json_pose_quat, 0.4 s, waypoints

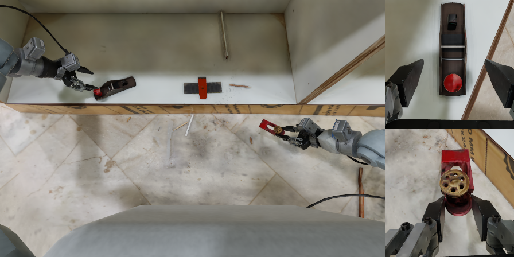R 313 -295 169, 35 55 -76, 85 -53 0, 30. L 510 417 211, 21 -49 -85, -92 -40 0, 69. Camera 114 36 927, 27 0 -96, 0 -100 0
{"right": {"position": [0.313, -0.295, 0.169], "rotation": [0.167, -0.822, -0.453, -0.303], "gripper": 0.030}, "left": {"position": [0.510, 0.417, 0.211], "rotation": [0.153, 0.803, -0.528, 0.229], "gripper": 0.069}}

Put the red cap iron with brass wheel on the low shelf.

{"right": {"position": [0.448, -0.285, 0.172], "rotation": [0.090, -0.904, -0.242, -0.341], "gripper": 0.000}, "left": {"gripper": 0.070}}
